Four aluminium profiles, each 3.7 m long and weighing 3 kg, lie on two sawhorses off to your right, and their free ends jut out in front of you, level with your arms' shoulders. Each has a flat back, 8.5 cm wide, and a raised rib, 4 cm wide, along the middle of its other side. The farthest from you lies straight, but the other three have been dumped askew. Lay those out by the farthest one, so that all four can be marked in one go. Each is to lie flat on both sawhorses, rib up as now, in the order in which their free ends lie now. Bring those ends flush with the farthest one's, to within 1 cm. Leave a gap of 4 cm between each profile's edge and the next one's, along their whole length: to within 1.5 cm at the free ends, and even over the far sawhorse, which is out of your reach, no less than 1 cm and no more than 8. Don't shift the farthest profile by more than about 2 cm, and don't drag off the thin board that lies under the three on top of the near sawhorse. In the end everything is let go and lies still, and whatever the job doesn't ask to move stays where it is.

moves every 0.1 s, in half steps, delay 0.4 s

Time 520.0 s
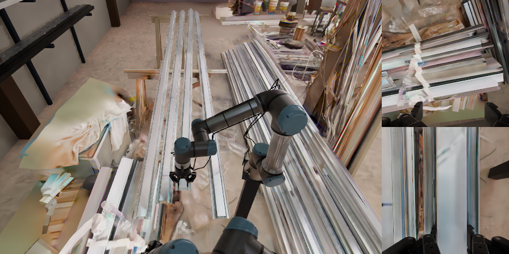C542 R491754415500600500600500498042 L460688296455588515470501405088

R503496501
R503490501
R503476501
R503462501
R503466501
R501472502
R498478501
R498486501
R498490501
R498494501
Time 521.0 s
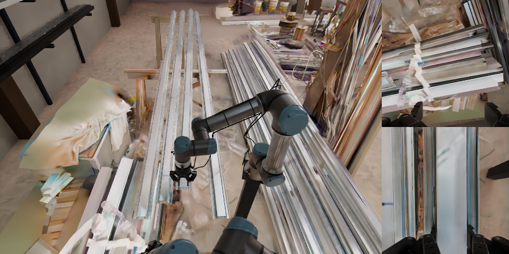C542 R492752415500600500600500498042 L460688296455588515470501405088

hold
hold
hold
hold
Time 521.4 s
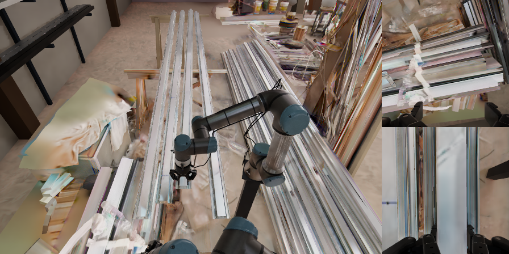C542 R492749415500600500600500498042 L460688296455588515470501405088

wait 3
R501504497
R502502493
R503502490
R504502488
R505500483
R506500481
R506500481
